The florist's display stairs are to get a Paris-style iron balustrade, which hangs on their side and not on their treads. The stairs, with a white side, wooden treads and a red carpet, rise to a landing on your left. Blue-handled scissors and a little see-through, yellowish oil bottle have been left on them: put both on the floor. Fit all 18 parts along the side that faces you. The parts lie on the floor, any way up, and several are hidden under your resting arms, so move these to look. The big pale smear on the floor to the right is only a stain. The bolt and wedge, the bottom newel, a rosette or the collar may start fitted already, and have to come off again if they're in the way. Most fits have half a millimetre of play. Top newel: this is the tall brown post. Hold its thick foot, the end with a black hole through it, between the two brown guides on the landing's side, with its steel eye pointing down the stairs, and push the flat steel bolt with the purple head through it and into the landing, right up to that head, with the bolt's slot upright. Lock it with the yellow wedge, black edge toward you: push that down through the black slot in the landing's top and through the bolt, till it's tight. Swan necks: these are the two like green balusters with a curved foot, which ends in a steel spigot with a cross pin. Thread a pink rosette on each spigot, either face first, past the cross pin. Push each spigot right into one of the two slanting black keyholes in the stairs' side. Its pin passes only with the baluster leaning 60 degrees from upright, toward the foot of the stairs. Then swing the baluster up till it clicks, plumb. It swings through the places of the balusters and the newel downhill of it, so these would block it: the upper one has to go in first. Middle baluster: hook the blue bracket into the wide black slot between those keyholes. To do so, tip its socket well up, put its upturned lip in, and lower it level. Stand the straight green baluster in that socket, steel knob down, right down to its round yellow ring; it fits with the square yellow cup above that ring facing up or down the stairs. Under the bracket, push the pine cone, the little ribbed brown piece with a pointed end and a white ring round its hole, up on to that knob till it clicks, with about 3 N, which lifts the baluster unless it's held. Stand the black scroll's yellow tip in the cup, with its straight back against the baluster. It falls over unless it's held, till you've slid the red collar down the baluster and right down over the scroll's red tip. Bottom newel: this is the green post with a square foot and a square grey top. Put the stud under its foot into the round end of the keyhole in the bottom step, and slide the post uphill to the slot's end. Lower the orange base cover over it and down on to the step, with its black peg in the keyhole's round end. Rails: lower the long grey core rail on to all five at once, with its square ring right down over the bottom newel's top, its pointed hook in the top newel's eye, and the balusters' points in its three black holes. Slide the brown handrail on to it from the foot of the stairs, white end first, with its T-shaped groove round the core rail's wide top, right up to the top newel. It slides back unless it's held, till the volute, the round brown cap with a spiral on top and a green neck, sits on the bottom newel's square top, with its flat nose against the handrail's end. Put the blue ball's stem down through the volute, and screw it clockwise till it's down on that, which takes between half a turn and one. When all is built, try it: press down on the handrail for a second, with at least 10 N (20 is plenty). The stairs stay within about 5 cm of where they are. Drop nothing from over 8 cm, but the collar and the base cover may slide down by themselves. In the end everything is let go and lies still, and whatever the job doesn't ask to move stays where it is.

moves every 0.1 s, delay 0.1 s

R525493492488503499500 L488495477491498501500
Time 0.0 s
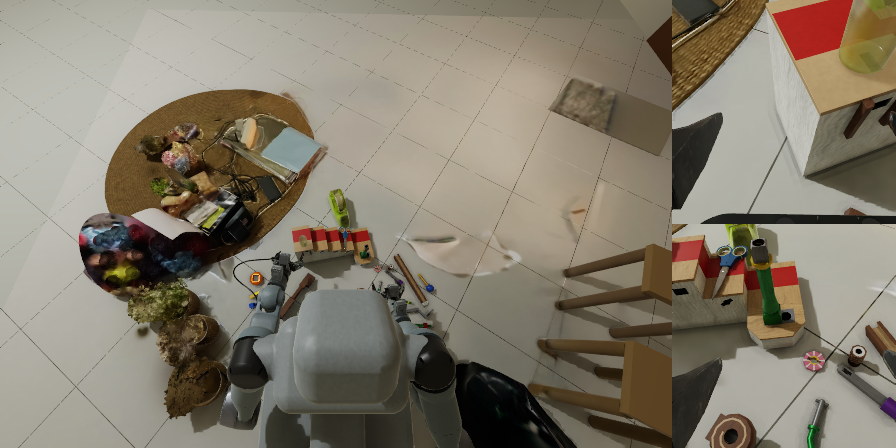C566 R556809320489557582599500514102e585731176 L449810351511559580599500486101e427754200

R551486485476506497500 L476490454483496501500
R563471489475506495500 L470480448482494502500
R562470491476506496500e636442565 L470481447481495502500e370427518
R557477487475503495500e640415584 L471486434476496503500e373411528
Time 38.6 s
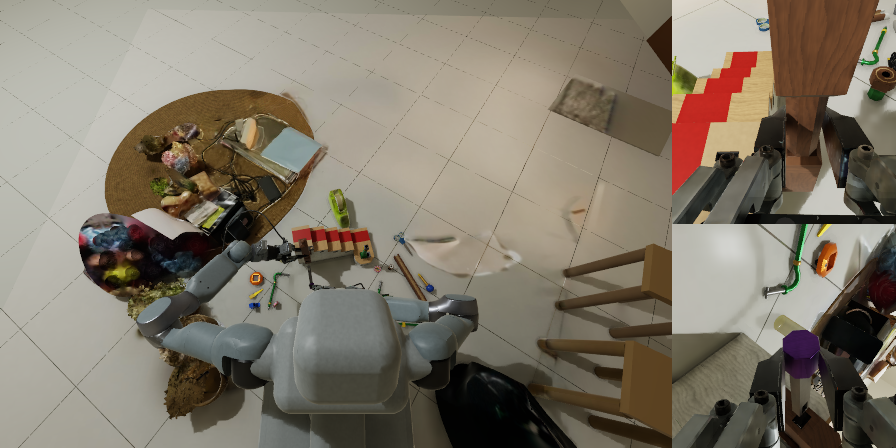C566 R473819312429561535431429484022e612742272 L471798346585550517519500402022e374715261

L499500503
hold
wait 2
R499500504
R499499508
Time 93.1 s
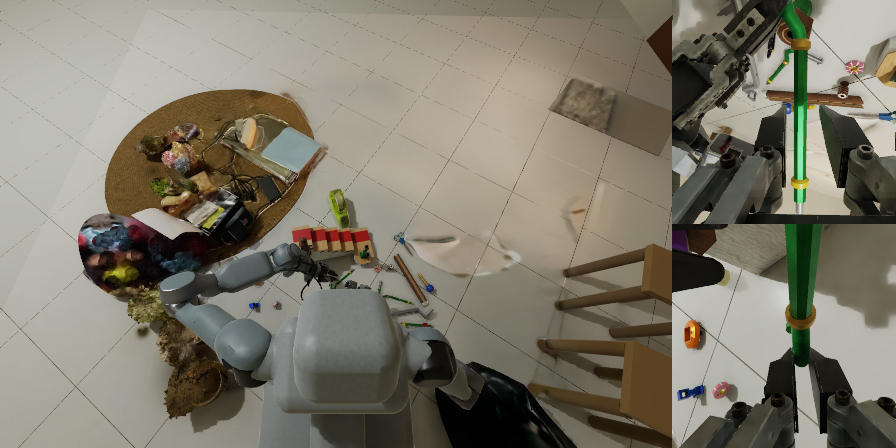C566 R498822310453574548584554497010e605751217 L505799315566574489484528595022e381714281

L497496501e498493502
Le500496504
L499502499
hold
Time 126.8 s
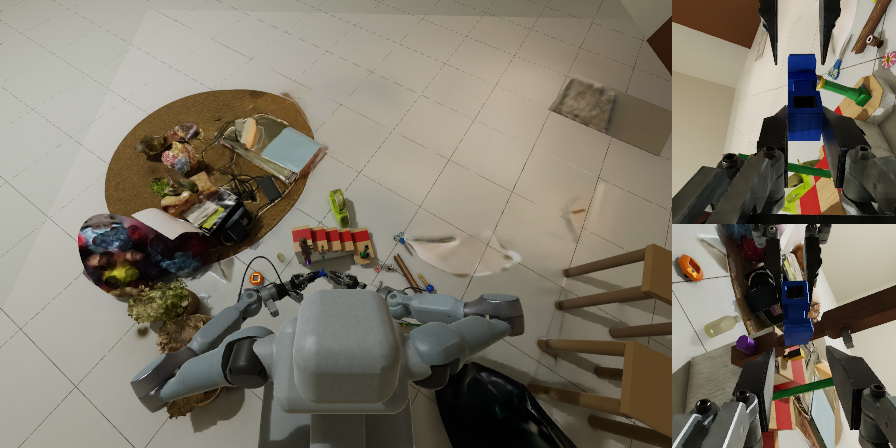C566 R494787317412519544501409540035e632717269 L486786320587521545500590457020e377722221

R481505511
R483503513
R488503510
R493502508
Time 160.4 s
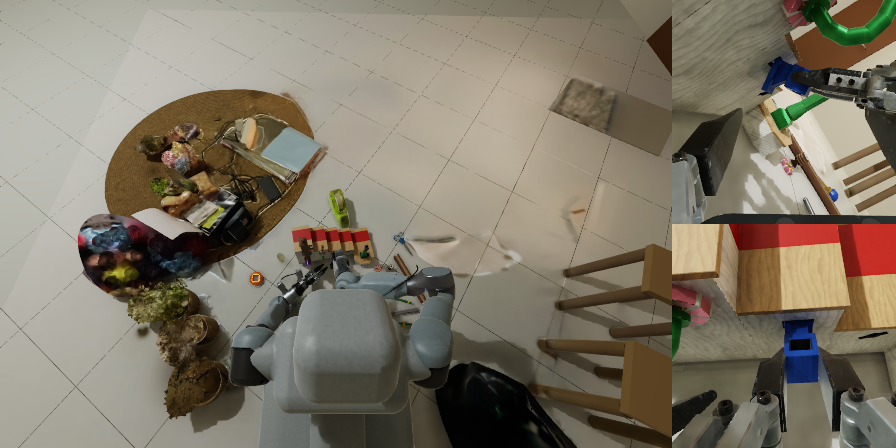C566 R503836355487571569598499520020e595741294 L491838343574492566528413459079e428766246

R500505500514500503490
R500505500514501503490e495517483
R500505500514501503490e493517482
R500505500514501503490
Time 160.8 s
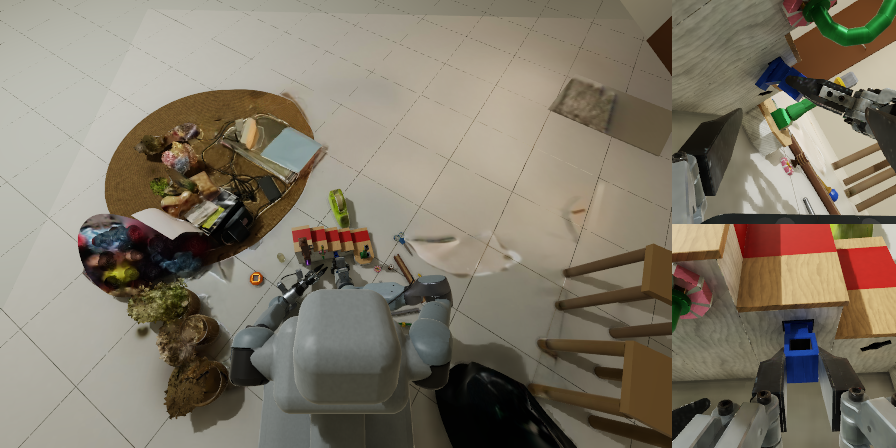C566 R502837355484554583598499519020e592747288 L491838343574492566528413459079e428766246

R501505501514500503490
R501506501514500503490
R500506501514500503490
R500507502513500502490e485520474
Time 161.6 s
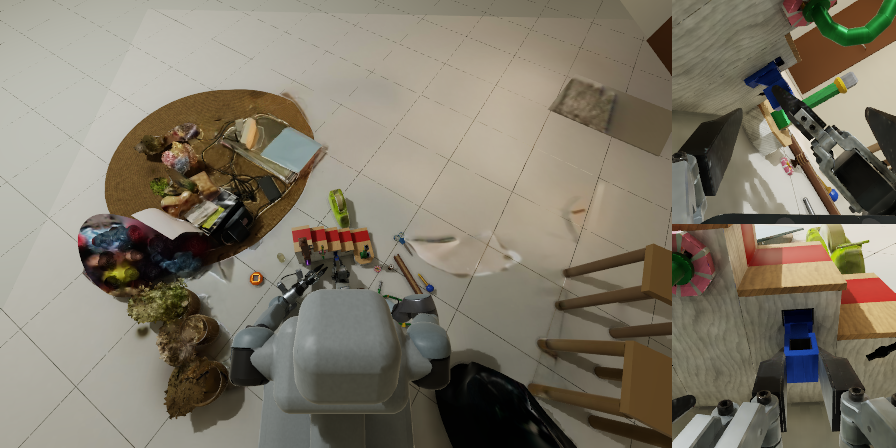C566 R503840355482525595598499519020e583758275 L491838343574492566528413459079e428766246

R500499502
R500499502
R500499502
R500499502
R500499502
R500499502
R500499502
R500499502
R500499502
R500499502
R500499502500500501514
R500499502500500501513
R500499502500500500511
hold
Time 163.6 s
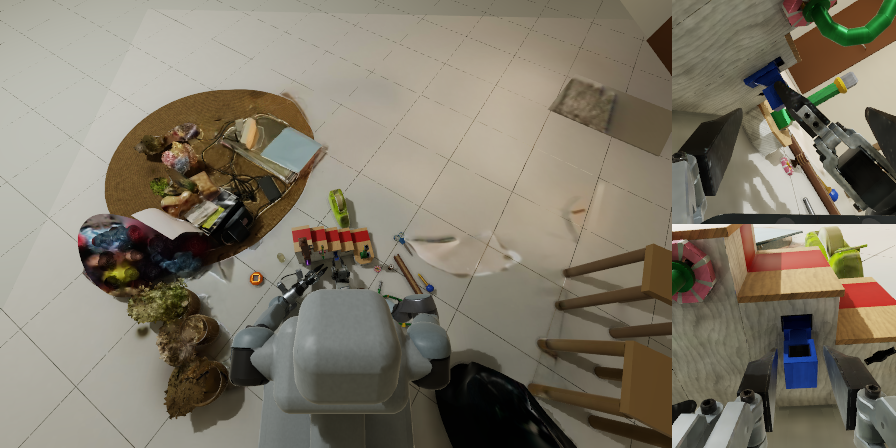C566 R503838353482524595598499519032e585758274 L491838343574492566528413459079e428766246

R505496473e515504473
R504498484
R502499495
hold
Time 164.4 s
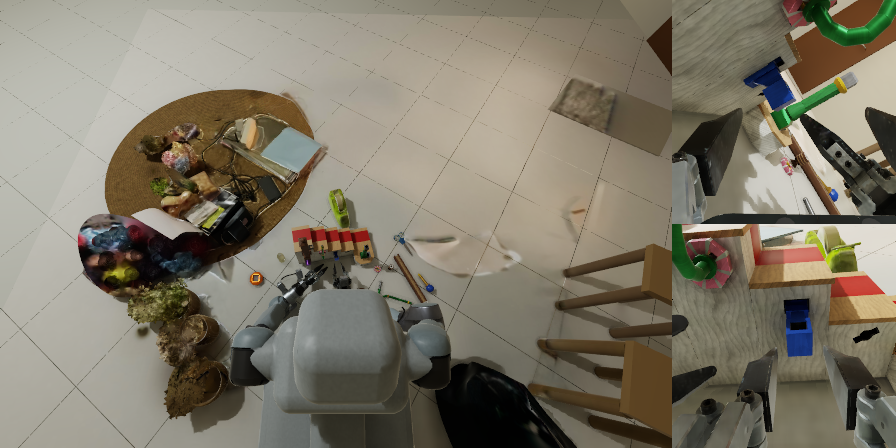C566 R508838345486530594599504513036e592758265 L491838343574492566528413459079e428766246

R546498476479523519508e536492464
R542496476479522520500e535491458
R545497476479523520500
R545495478480523519500
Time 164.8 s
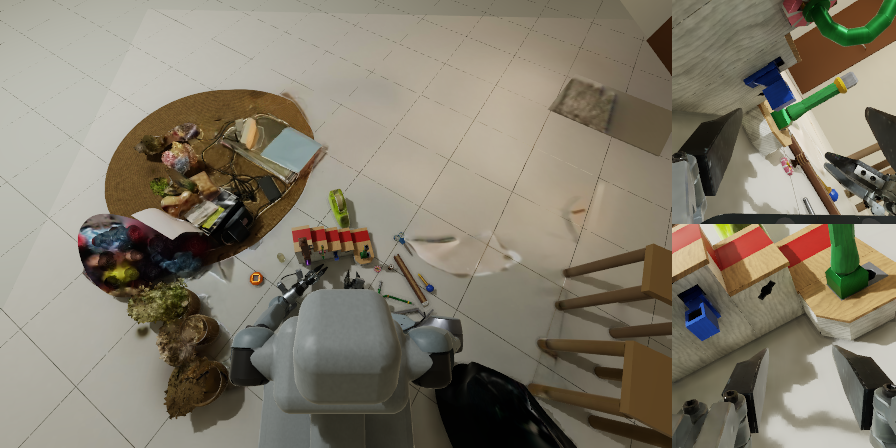C566 R530840334506558581592528474044e605753253 L491838343574492566528413459079e428766246

R542495476480522519500e531481464
R543496473480522519500e530479456
R546500464480523519500
R546500462481522518500
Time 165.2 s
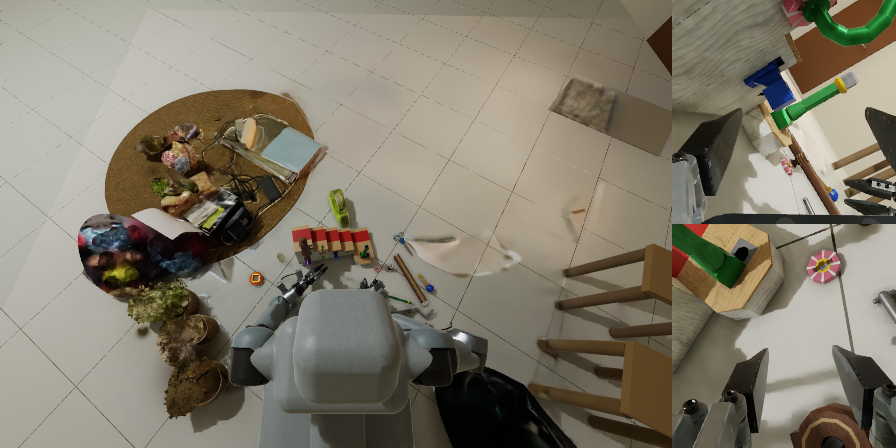C566 R549842321509583556567537435044e617744239 L491838343574492566528413459079e428766246

R544502457481521517500e527465462
R544504455482521516500e523464459
R544507450482521516500
R547507452482520515500
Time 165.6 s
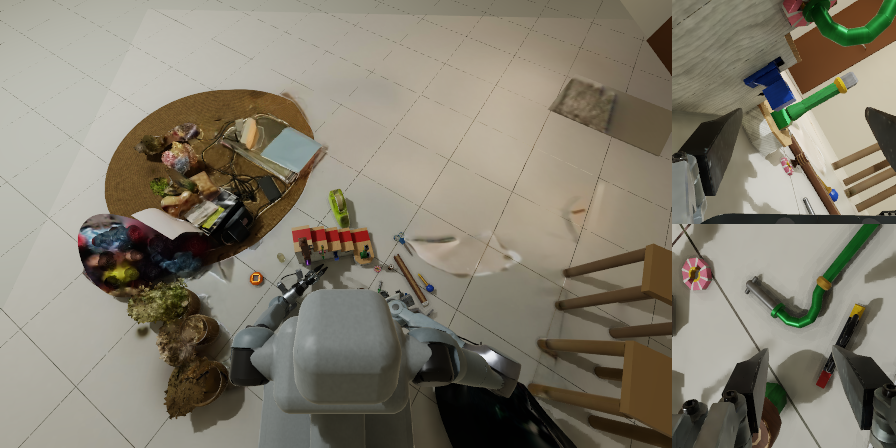C566 R566845299498596528533527410044e628728226 L491838343574492566528413459079e428766246

R547507452482520514500
R549509452482520513500e512463477
R544509457484517512500e504475474
R541508462486515510500
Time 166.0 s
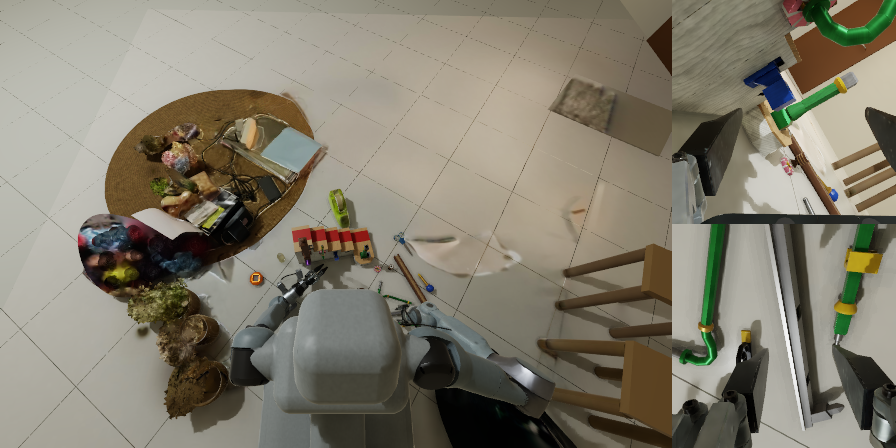C566 R581848279479598505503506400044e635714218 L491838343574492566528413459079e428766246

R527506480492508504500
R514504494498502499500e498500493
Re497503494
hold
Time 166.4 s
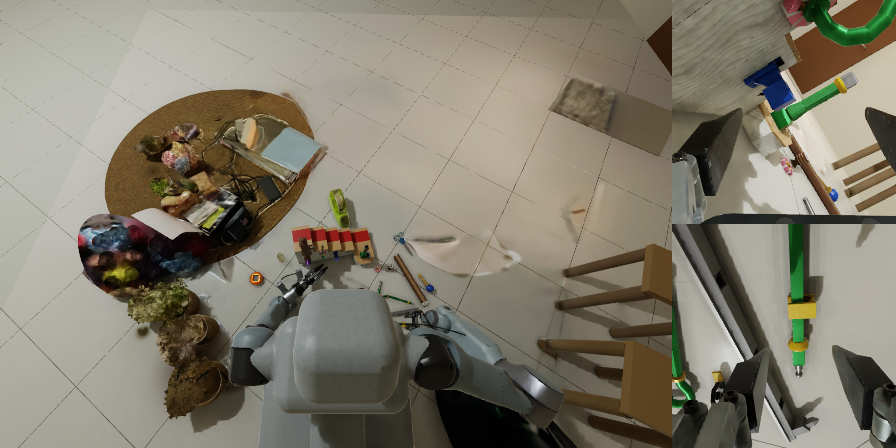C566 R588850274476597500496499400044e635711215 L491838343574492566528413459079e428766246

hold
hold
R497512500500501500486
R494525500500501500486
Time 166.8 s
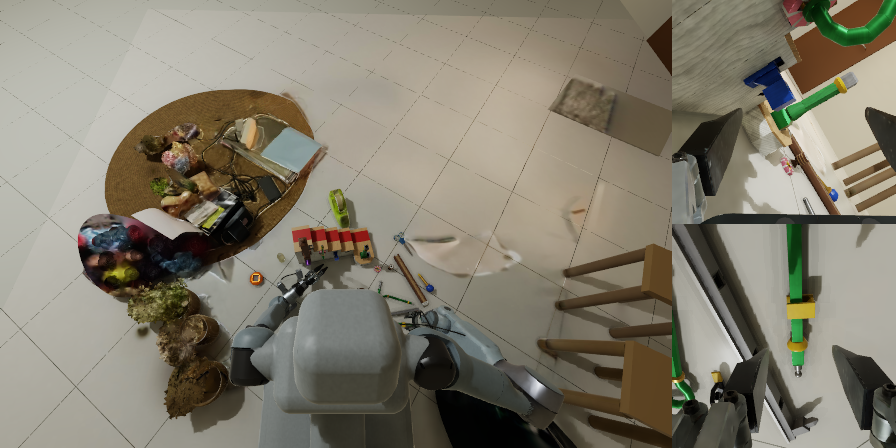C566 R587851274476597501495500400040e632714213 L491838343574492566528413459079e428766246

R493530498499500500490e475538483
R494528499e472538481
R496519502
R501512503
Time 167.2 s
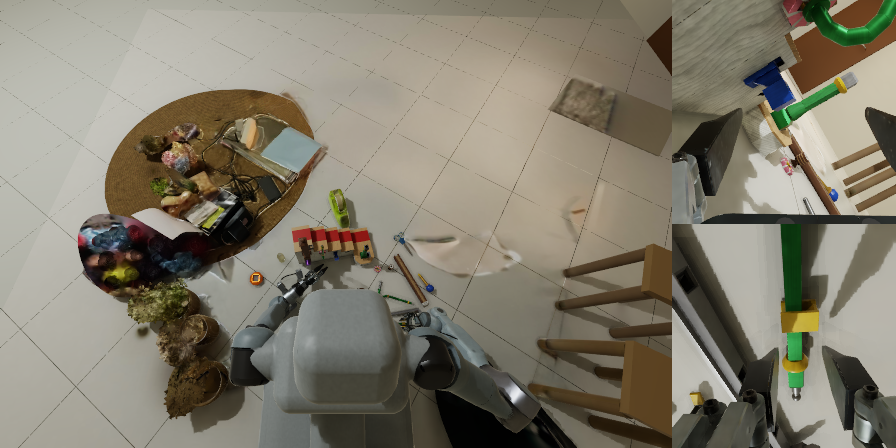C566 R584861274476597500495499400030e625725209 L491838343574492566528413459079e428766246

R501507501e490509493
R500503499e492507492
hold
R503501500
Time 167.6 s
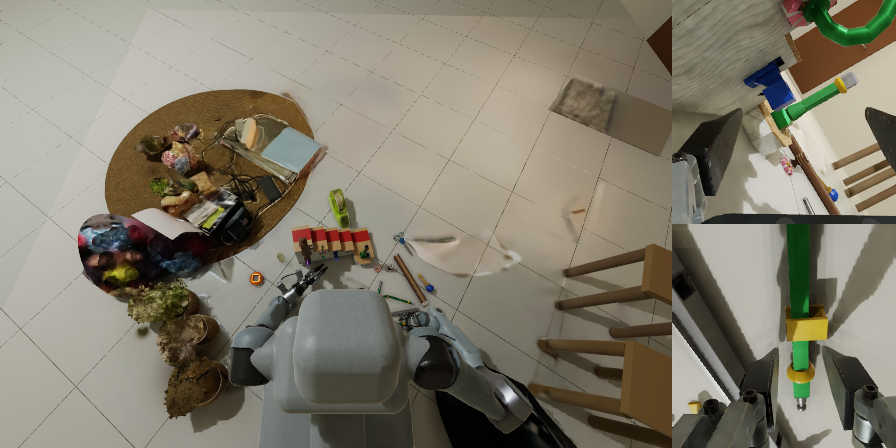C566 R584863274476597500495499400030e622728208 L491838343574492566528413459079e428766246

R501501499
hold
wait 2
R501500499500500500470
R501500500500500500470
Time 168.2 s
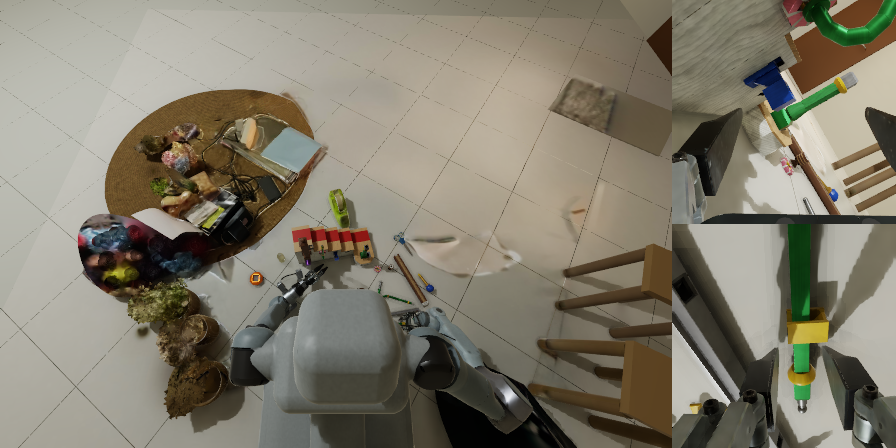C566 R584863274476597500495499400019e622728208 L491838343574492566528413459079e428766246

R500500500500500500481
R500500500500500500491
R500500500500500500491
R500500500500500500491
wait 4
R497480504502499499491
R494460507504497497491
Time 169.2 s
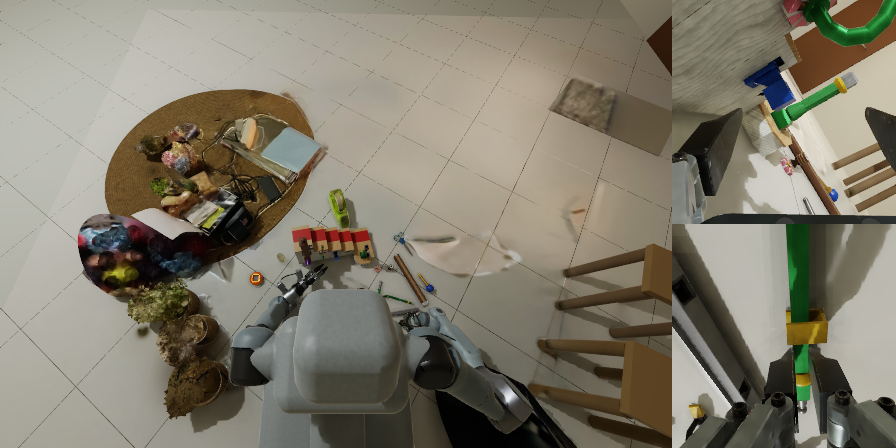C566 R584861274477597500495499400010e623727207 L491838343574492566528413459079e428766246

R476456524511488492491e503489491
R459461538518481486491e495506497
R444461543520480487491
R444461541520479487491
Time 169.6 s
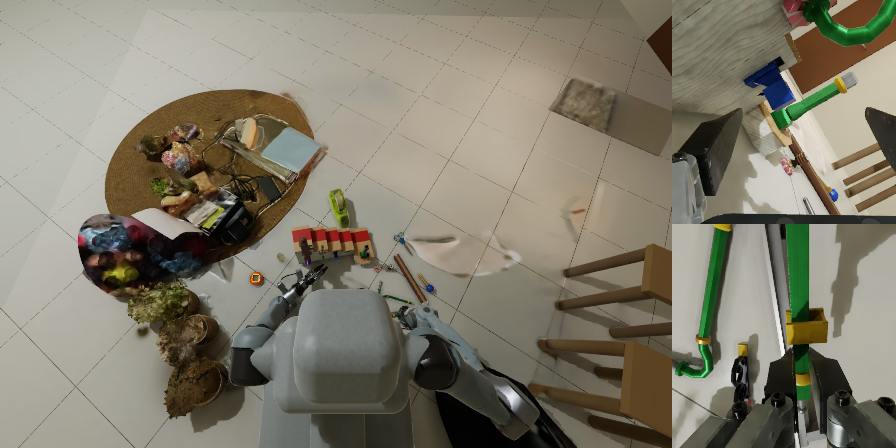C566 R575845287496598518520519404010e623726207 L491838343574492566528413459079e428766246

R446462542520479486491
R446463539519479486491
R446465541519478486491
R447469540519478486491e472536513
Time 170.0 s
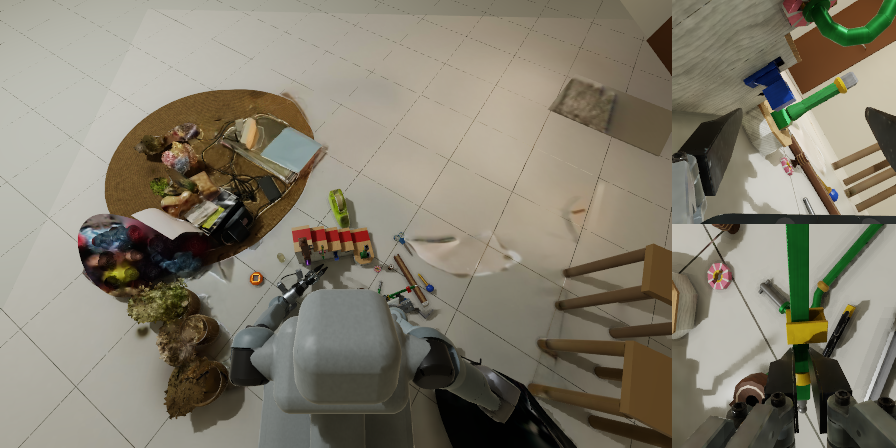C566 R559831304508590543550534420010e619735214 L491838343574492566528413459079e428766246

R447476541520478485491e467537511
R449484540520478484491
R450493541520478482491
R451499541520478482491
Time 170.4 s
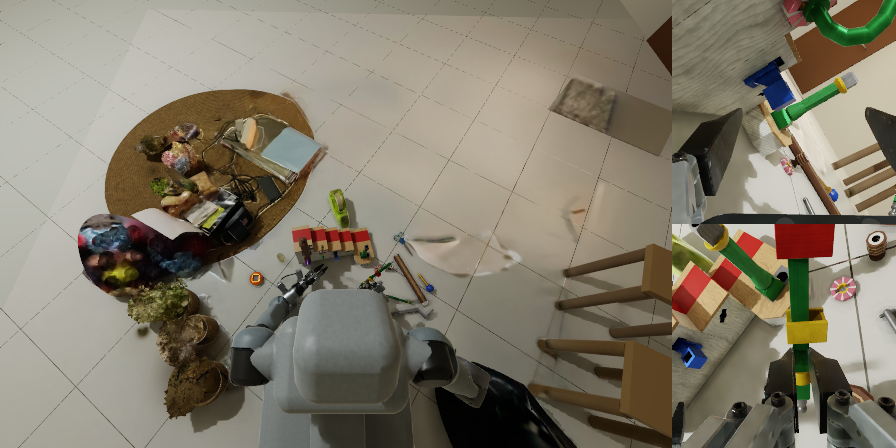C566 R536819325509566575584536459010e607750222 L491838343574492566528413459079e428766246

R451503541519477482491
R454504542520478481491
R453503543521478481491e475517529
R453505543521477481491e476514531
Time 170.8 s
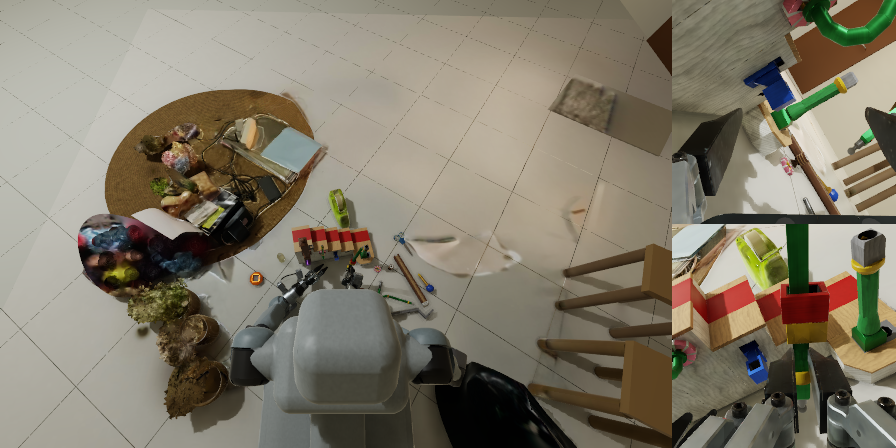C566 R514818344495539592599517498010e597758234 L491838343574492566528413459079e428766246

R465506534516483485491
R477505526511488488491
R486502512506493494491
R496501504
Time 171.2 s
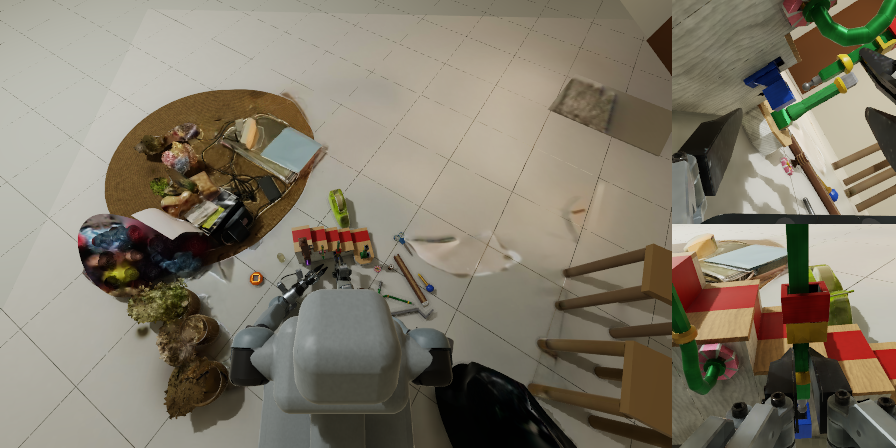C566 R503819355483524596598498518010e592762243 L491838343574492566528413459079e428766246

R498501499
R498499500
R498499500
R498499500
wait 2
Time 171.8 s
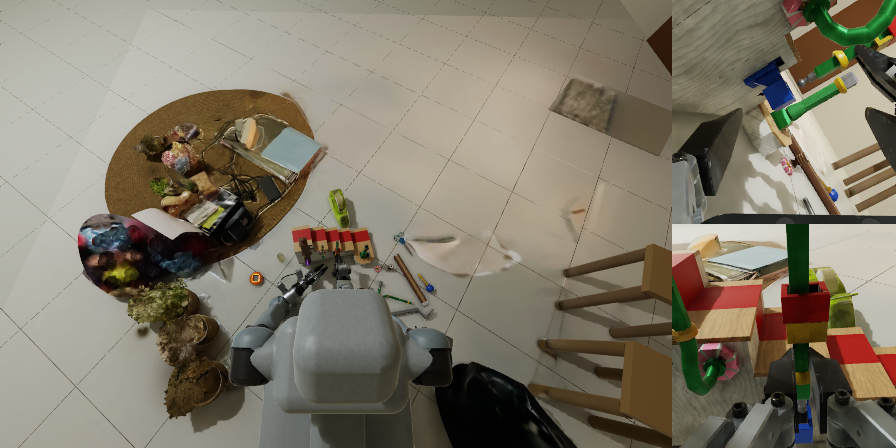C566 R503819354482524595598498519010e591762244 L491838343574492566528413459079e428766246

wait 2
R499503499
R499507498501499501491
R500506498
R502504499
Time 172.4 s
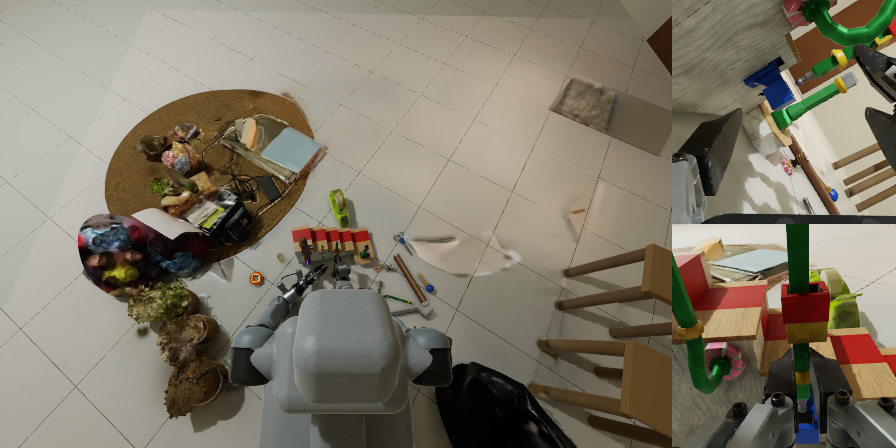C566 R502820354481522596598499520010e591762244 L491838343574492566528413459079e428766246

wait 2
R501502500
R502503500
R502503500
R501502500
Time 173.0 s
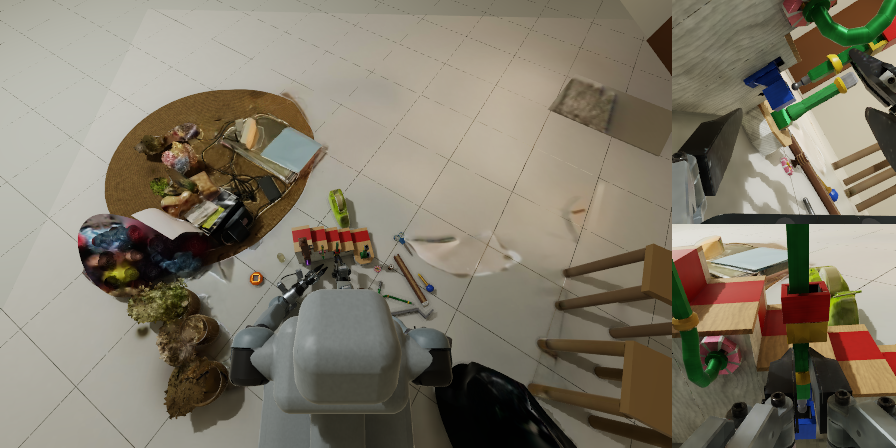C566 R503821354481522596598499520010e591762244 L491838343574492566528413459079e428766246

R501503500
R500504500
R500506500
R500507500
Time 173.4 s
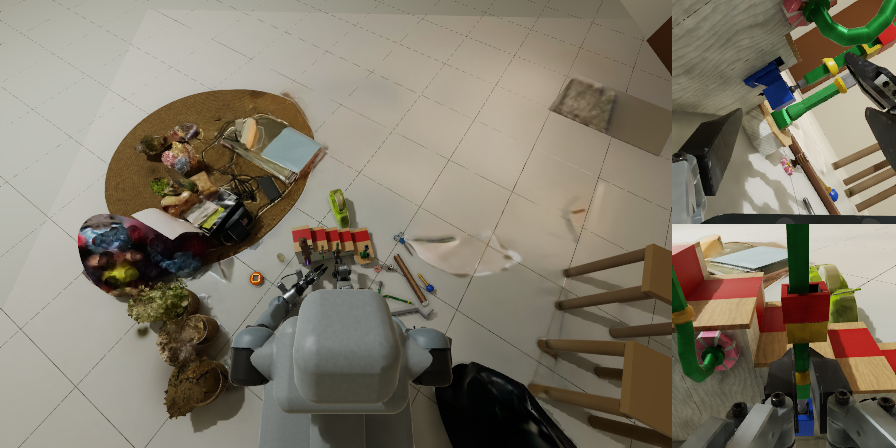C566 R503822354481522596598499520010e590762244 L491838343574492566528413459079e428766246

R500509500
R500509500
R500508500
R500506500
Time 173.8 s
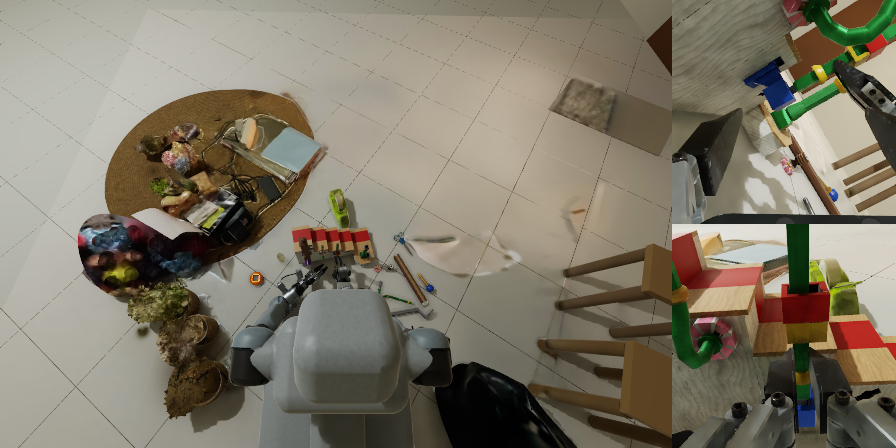C566 R503826354481522596598499520010e589763244 L491838343574492566528413459079e428766246

R500505500
R499505500
R500506500
R500506500
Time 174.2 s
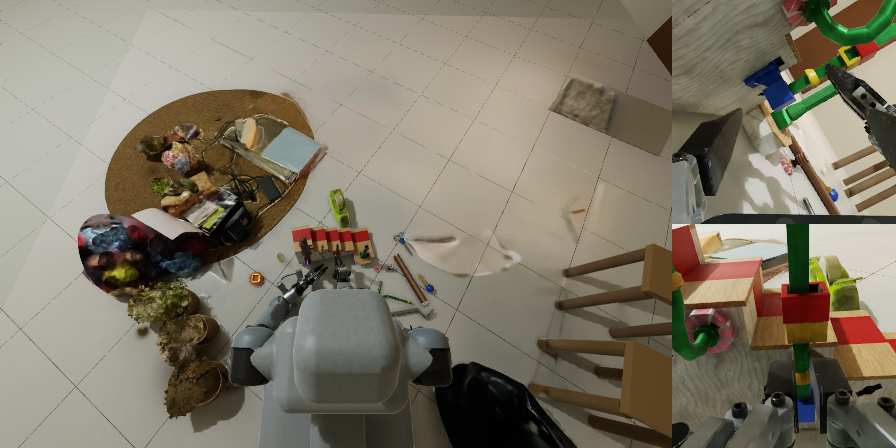C566 R503827354481522596598499520010e588763244 L491838343574492566528413459079e428766246

R501505499
R500503499
hold
hold
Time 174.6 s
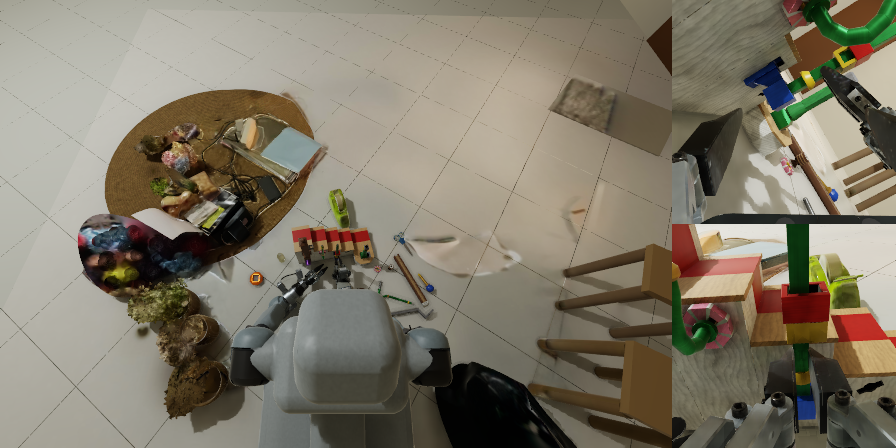C566 R503828354481522596598499520010e587763245 L491838343574492566528413459079e428766246

R501506499500499500491
R501511499
R501513499
R501513499
R501508499
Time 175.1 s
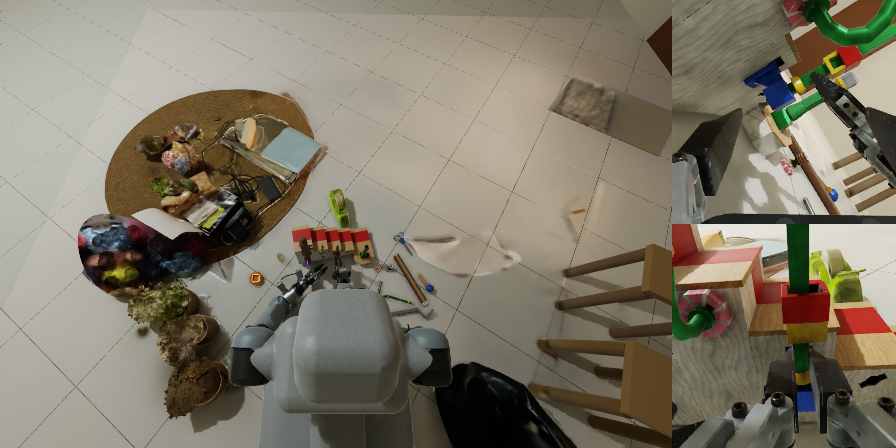C566 R503831354480521596598500521010e586764245 L491838343574492566528413459079e428766246

R501505499
R501504499
R501504499
R501503499
R501503499
R501503499
R501502499
R501502499
R501502499
R501502499
R501502499
R501502499
R501502499
R501502499499500500514
R501502499499500500513
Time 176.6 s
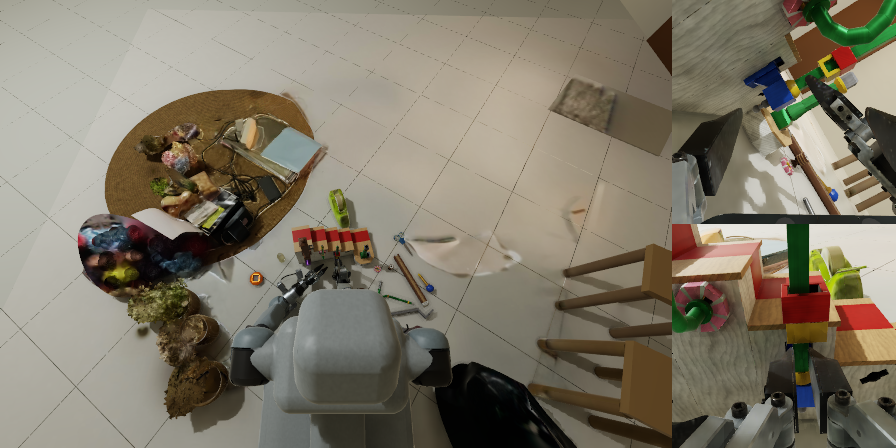C566 R503833354480522595598500521011e586764245 L491838343574492566528413459079e428766246

R501501500500500500510
hold
hold
R499498501
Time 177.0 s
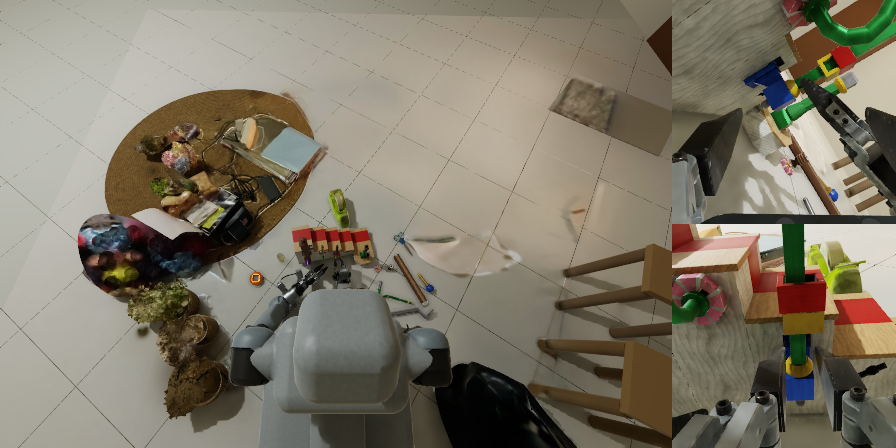C566 R503833353480523595598499521021e586764244 L491838343574492566528413459079e428766246

hold
R502496491
R504493482
R505494476
R504493476
R502496485
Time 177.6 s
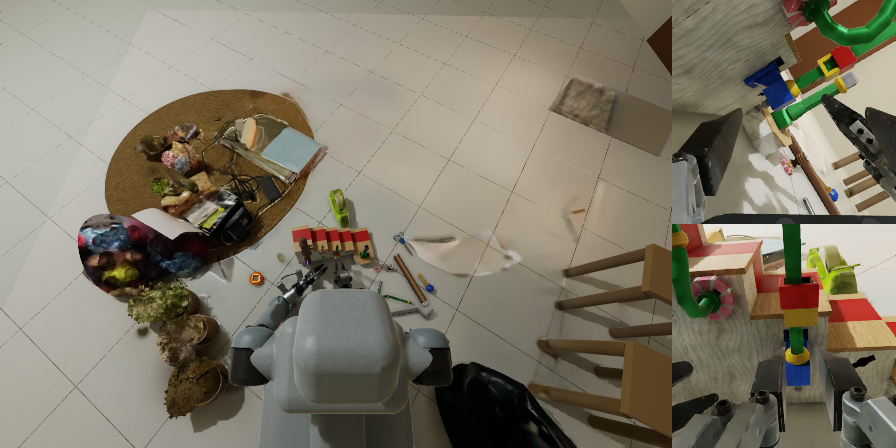C566 R505830346480522595598499521021e589763241 L491838343574492566528413459079e428766246

R500499495
hold
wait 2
L480488496502500511500
L478487496502500512500
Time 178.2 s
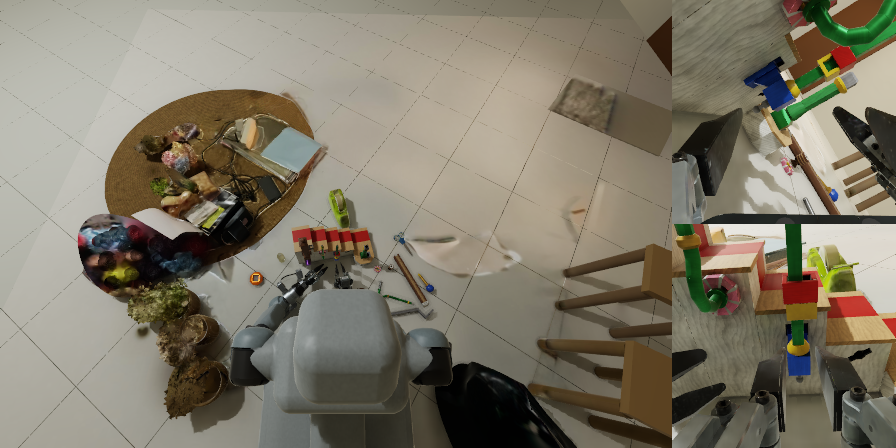C566 R505830344480522595598500521021e590762240 L488838343574498567535416459079e422763242

L469472491504501516500
L465466489504501524500
L450458487506501529500
L458454487505501526500
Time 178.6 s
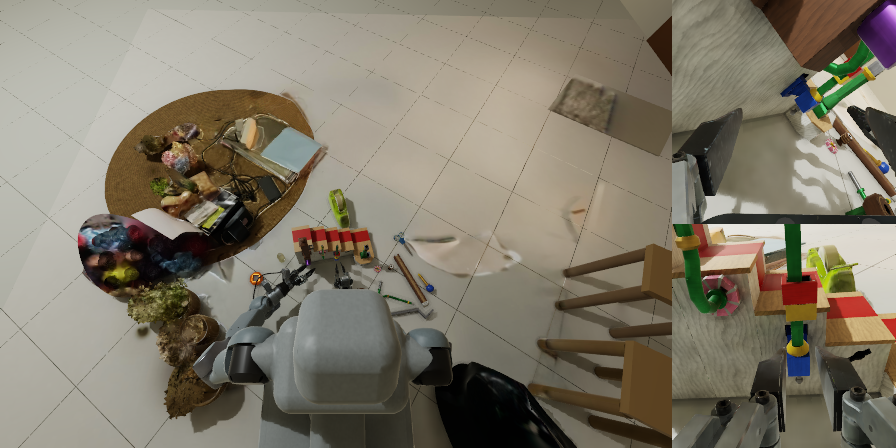C566 R505830344480522595598500521021e590762240 L471831340572518568558431457079e401750229

L459456486504500525500e450438473
L457459486502498524500e457434478
L456460486500495522500
L456461486498493521500
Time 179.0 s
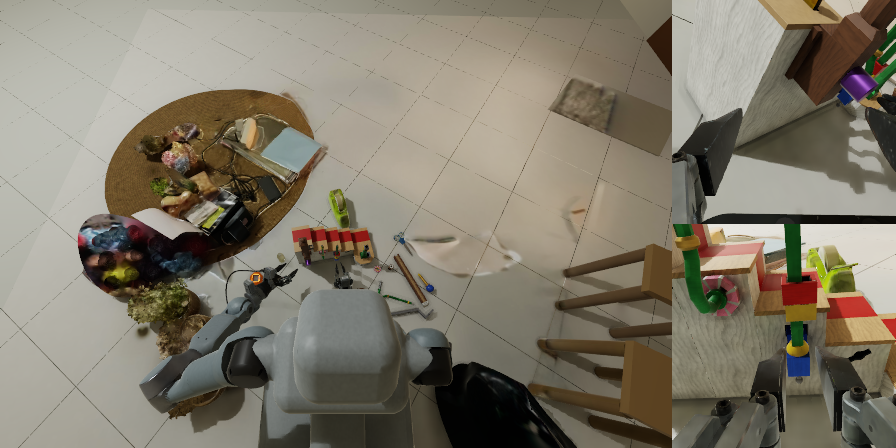C566 R505830344480522595598500521021e590762240 L445814335554544572584464459079e377718221

L458462485497491519500
L461466486497491517500
L482479488497495510500
L480480488496494510500e505479472
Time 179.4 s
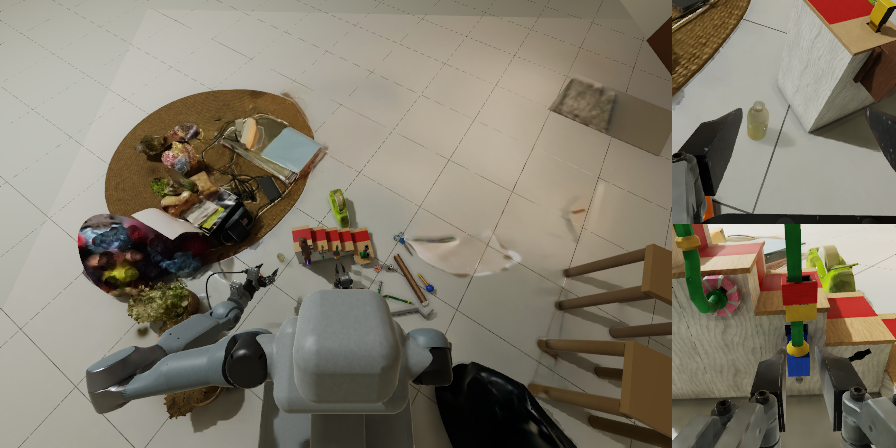C566 R505830344480522595598500521021e590762240 L428801331532557576595485471079e367691224

L480486491497494508500e509494461
L476480496499494508500
L470480494498493511500
L481484497500495507500
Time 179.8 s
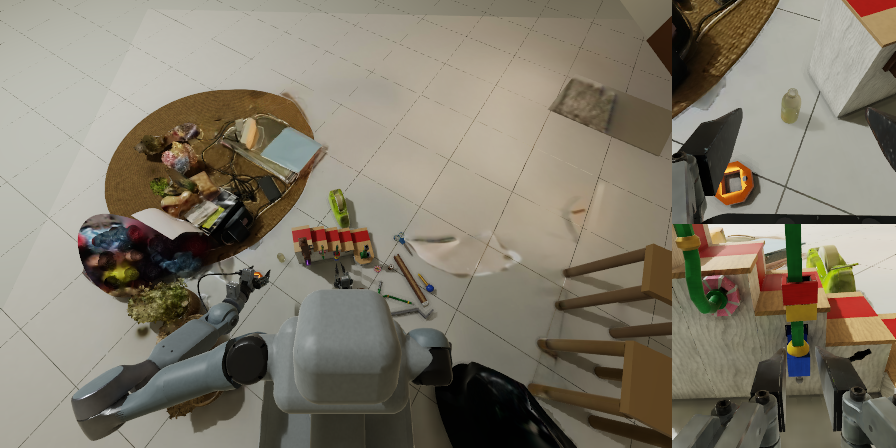C566 R505830344480522595598500521021e590762240 L415795327515564575598499482079e370687214

L498492500
hold
hold
hold
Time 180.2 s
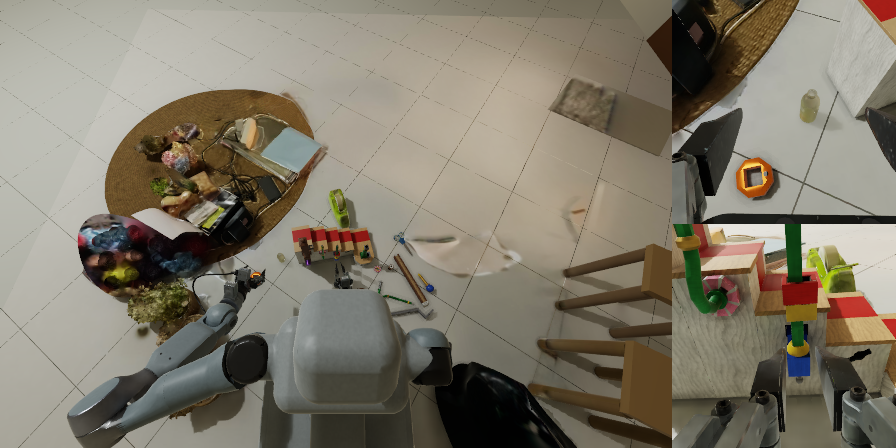C566 R505830344480522595598500521021e594760239 L415793327514564576598500482079e371686209

hold
R524490496497500499500
R547480491494500499500
R560474490493501498500
R554470490493501499500
R552469491493500500500e549458485
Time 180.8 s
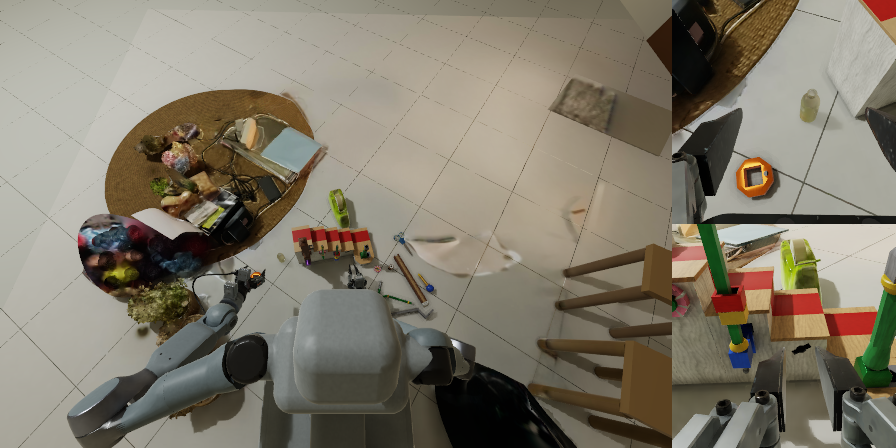C566 R527822340482533593598499519021e611749236 L415793327514564576598500482079e371686209

R554470491493500499500e547453486
R555470491493501499500
R554470491493500499500
R553471490493500498500
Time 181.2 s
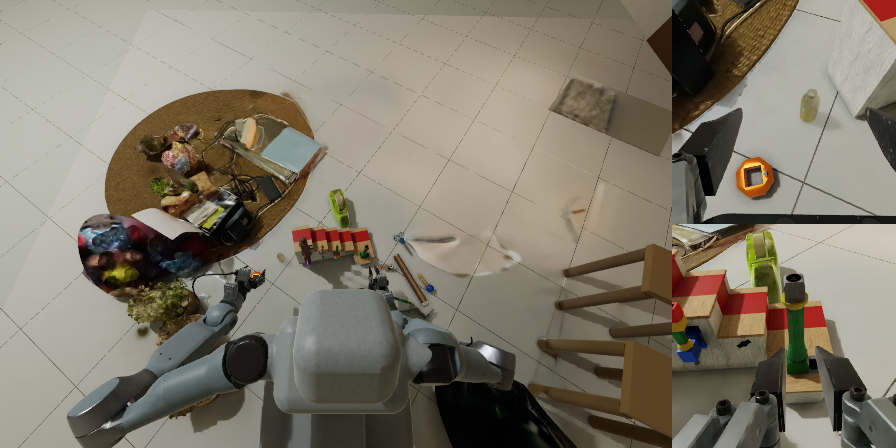C566 R550812336483544588598499519021e630727233 L415793327514564576598500482079e371686209

R554471490493500498500
R553471490493500499500
R554472491494500498500e522420514
R553473491493500498500e513417521
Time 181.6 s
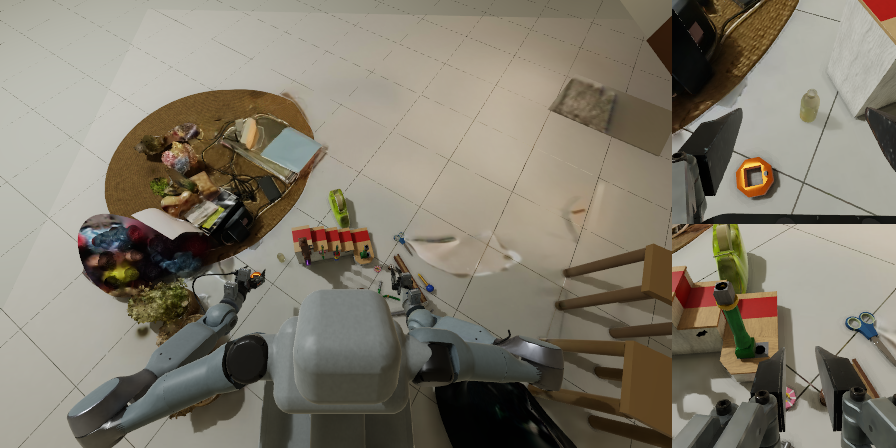C566 R574801331486553583598499517021e642696238 L415793327514564576598500482079e371686209

R553474490492500498500
R546476493494499497500
R538481493495499498500
R521491495
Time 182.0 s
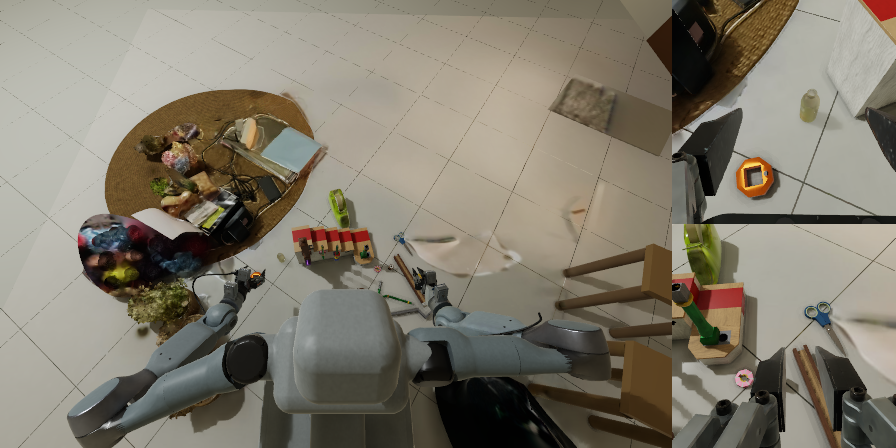C566 R593792328487562578599499517021e644669246 L415793327514564576598500482079e371686209

R507497498e497489509
Re499498507
hold
hold
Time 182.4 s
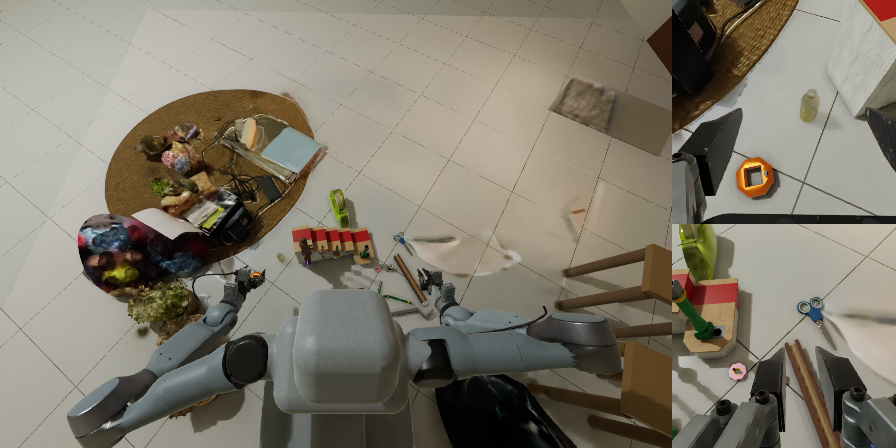C566 R594792327487562577598499518021e642663249 L415793327514564576598500482079e371686209

hold
hold
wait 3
R483506502500488491540 L528508497500507498460
R465511504499476483540 L556515494501515496460
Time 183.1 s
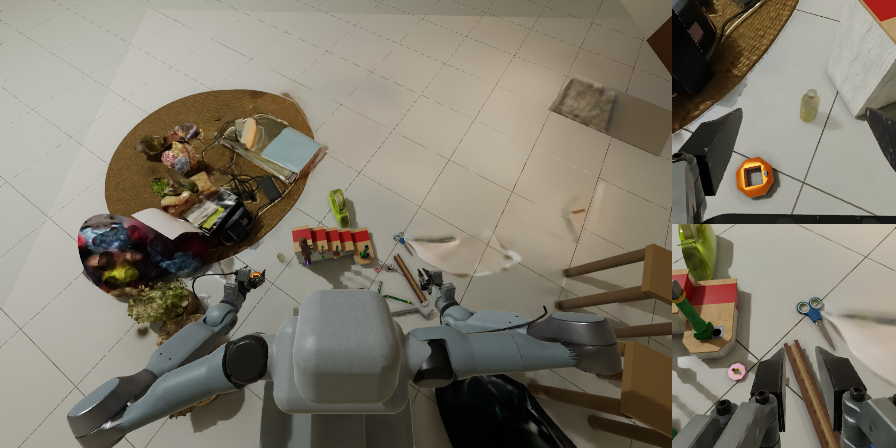C566 R592793327485564576596492525033e643665248 L419794327517563576598499479068e370685217

R457512506499473482540 L568519491501518495471
R458511507500472482529 L558518492501515495490
R474506505500484491517 L537514493500511497500e498516519
R476505505500485490508 L540517489500514499500e512555439
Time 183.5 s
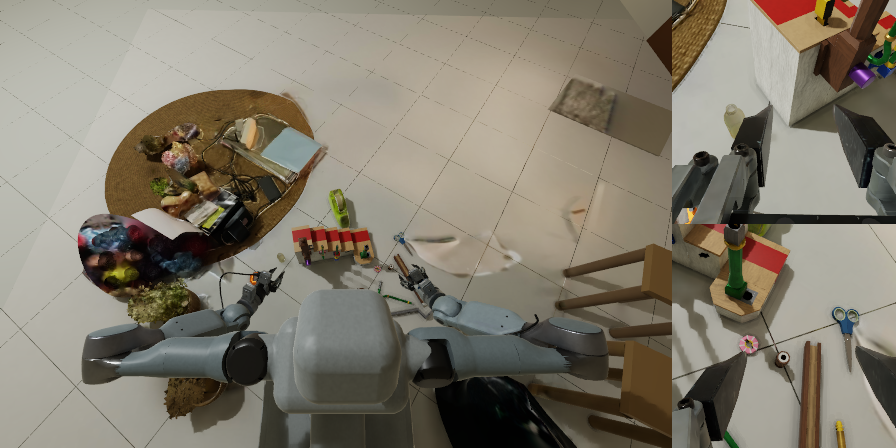C566 R578798328476569568579473556076e644674245 L441798326536559572592493460040e365683244

R466511504500476483500 L558518489501518497500e520585402
R462512504501473483500 L577516488502522496500e527602391
R469513502501473483500 L574512487503521496500e532611365
R477517496501473482500 L566507486503521498500e534614339
